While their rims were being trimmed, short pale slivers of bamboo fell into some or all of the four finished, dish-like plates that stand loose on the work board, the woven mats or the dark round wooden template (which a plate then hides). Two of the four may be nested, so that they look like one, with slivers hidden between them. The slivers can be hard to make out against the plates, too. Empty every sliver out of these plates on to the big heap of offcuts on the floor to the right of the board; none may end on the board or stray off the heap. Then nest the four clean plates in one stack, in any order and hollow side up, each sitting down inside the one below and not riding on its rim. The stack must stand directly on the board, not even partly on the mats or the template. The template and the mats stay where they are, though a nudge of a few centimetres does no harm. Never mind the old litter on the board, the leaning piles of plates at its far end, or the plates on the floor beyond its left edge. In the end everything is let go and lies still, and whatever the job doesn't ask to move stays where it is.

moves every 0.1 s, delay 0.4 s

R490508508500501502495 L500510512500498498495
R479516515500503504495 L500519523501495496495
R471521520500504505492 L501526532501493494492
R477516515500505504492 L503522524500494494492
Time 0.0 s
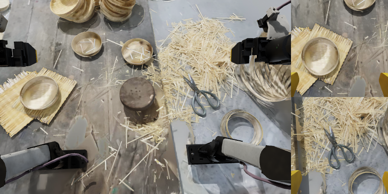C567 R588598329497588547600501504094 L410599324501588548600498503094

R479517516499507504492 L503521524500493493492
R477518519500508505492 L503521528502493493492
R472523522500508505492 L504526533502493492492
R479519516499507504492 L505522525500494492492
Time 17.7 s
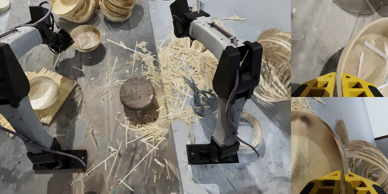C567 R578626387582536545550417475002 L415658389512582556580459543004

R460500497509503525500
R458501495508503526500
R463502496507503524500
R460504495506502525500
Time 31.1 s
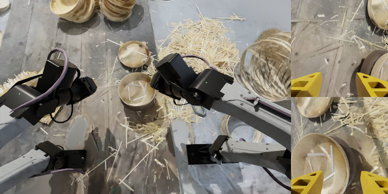C567 R522632320475583550588541477042 L450636318517581556586460532039

L476503495502507500500
L478503496501508500500
L474505496500508499500
L467508497500506499500
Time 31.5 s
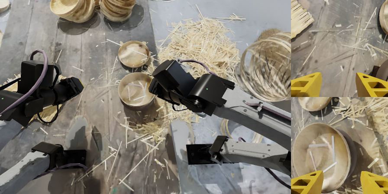C567 R520631316475583549588541477042 L437637318514581558585461534039

L479507497500508499500
L480503499502509499500
L475498500504508500500
R498501500 L467496501505506500500
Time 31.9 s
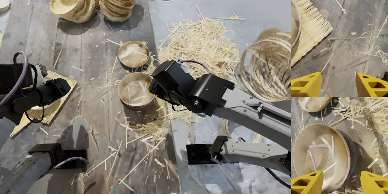C567 R521631316475583550588541476043 L425639318512581558585461536039

L478493503505508500500
L477491505506508501500
L471489506508507501500
R499498501 L462488507508505502500
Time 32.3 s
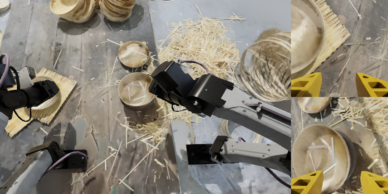C567 R521631316476583551588540476043 L414642317511582557585462537039

R499498501 L472487508508506502500
R499498501 L471486509509507502500
R499498501 L466487508509506502500
L459488508509505503500
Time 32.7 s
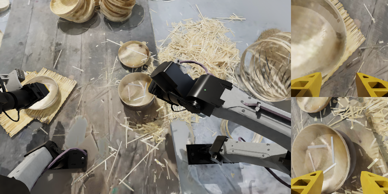C567 R520631316476583551588540476043 L403645316512582556584462538039

L469488508509505503500
L469487508509505503500
L467486509509504503500
L465487509509504503500
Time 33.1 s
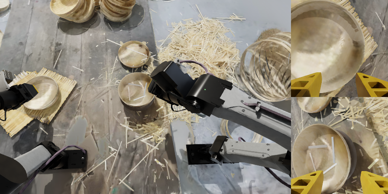C567 R520631316476583551588540476043 L392647316512582556584461538039

L470488508508504503500
L475487507508504503500
L482486508508503503500
L485487507508503502500
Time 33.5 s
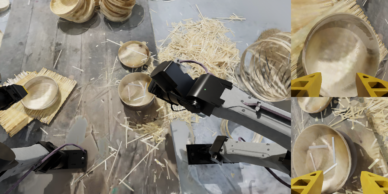C567 R520631316476583551588540476043 L382648316512581557584461537039

L486489506507502501500
L485490505507502501500
L486490505506502501500
L486490506507502501500
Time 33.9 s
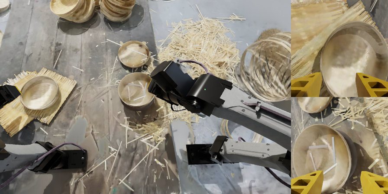C567 R520631316476583551588540476043 L376649316512580558585461536039

L486490506507502501500
L488490505506502501500
L490488506506502501500
L492486507507502502500
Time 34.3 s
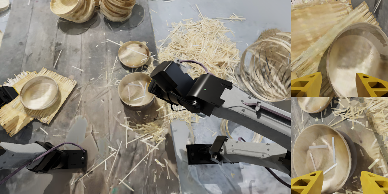C567 R520631316476583551588540476043 L373650316513580558584460536039

L493486506507501501500
L493487506506501501500
L494487506506501501500
L496489505505501501500
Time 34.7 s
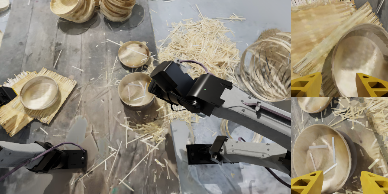C567 R520631316476583551588540476043 L371651315513580558584460536039

L498494503503501500500
L499496502
L499498501
hold
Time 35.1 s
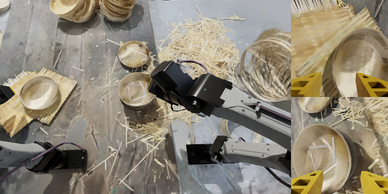C567 R520631316476583551588540476043 L370649317513578561585459534039

hold
hold
hold
hold
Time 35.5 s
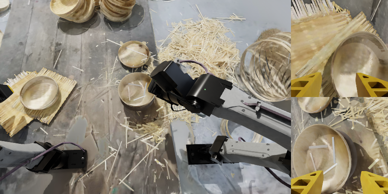C567 R520631316476583551588540476043 L370648317513577563585459532039

R500514502 L501515502
R500529505 L503530505
R502543504 L508542505
R503551500497499495500 L519548501497499495500
R498547499497499495500 L523545502497500495500
R499533498498499496495 L520531500497499495495
R504522496498499496495 L516519498496499495495
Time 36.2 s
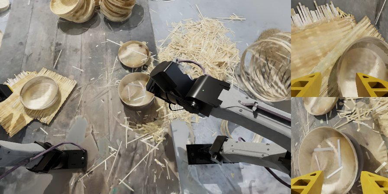C567 R518633318473580553586545476043 L367651319510576565587462531039

R505512495499499498492 L511511497497499497492
R505510496499499498492 L509509498498500498492
R505510496499499498492 L509509498498500498492
R505510496499499498492 L509509498497500498492
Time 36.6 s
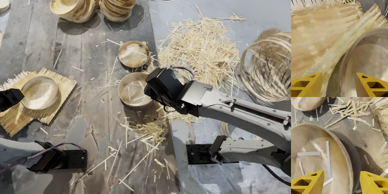C567 R517644319475582552587542475040 L370662320512575564586460531036

R504508496500499498492 L508507498498500498492
R502504498500499499492 L505505498498499499494
R501501499500499500494 L502503499
hold
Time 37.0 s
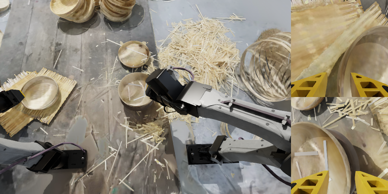C567 R517646319476583551588541475026 L372663320513576564585459532022

hold
hold
R499498500
R500498500501500500495 L500499500501501501495
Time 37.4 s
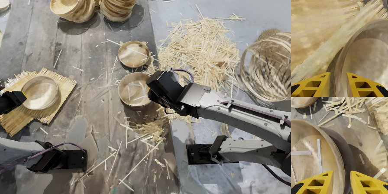C567 R518647318477583551588540475018 L373664319514577563585458533016

R500498500501500500495 L500499500501501501495
R500498500501500500494 L500499500500501500494
R500499500500500500495 L500499500500500500495
R500500500500500500495 L500499500501500500495
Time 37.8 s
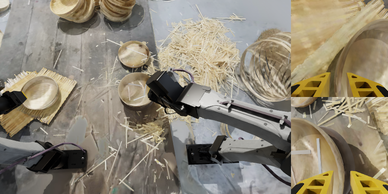C567 R518647318476583550588540475017 L373664319513577562585458533015

R500500500500500500495 L500499500500500500495
L500499500500500500495
L500499500500500500495
L500499500500500500506
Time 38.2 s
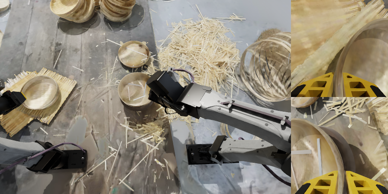C567 R518647318476583551588540476006 L373664319513577562585458533007

hold
R497490502502500502506 L495490503502500503500
R494480504504500505500 L490482506504500506500
R495468504504500505500 L491470506504500506500
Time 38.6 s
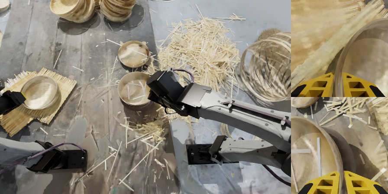C567 R518647318476583551588541476004 L373664319513577562585458533006

R496459503503500504500 L492460505503500505500
R496466503502500502500 L494466504502500503500
R495477503501500501500 L495476503502500503500
R498489501499500498500 L499487501500500500500
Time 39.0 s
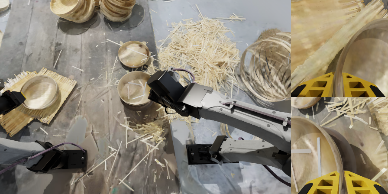C567 R518645318475582551588542476004 L373663319513577563585459533006

R498492502 L499490501
R495492503 L495489503
R495493504 L493488505502501503500
R495493504 L493488505502501503500
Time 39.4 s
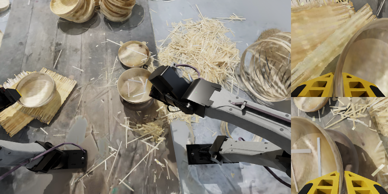C567 R519639318475582551588541476004 L373657319513577562584458534006

R495493504 L492488505502500503500
R495493504 L493489505502500503500
R496495503 L495492503502500502500
R498498501 L497495502
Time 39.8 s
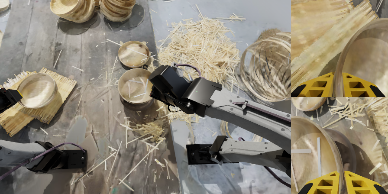C567 R519638318476583551588540476004 L374657318515578561584457534006

L499496501
L499497501
L499498500
hold
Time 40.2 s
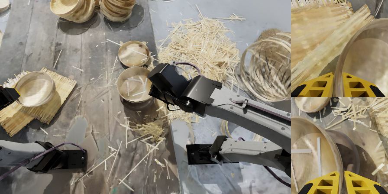C567 R518637318476582551588541476004 L373655319514577562584458533006

hold
hold
R511501511500501499500 L515495500
R523501521500502498500 L529491500
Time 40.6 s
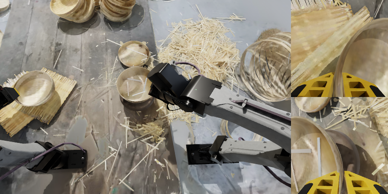C567 R518637318476583551588541476004 L373654319513577562585459533006

R532501528500503497500 L541490499
R525501521 L537500496498499496500
R524501519500499499500 L537506494496498495500
R526501521499499499500 L539507493494497495500
R531501526500500499500 L545504493495497495500
R522501520 L533505493495496496500
